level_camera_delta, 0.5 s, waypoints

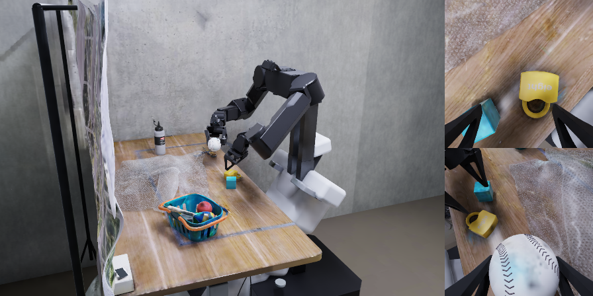R -41 686 1949, -13 61 -78, -98 1 17, 71. L 45 740 1781, -36 92 19, 49 2 87, 84. Camera 824, 0 34 94, 100 0 0

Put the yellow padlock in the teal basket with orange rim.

R500500500500500500459 L503537532503510502503
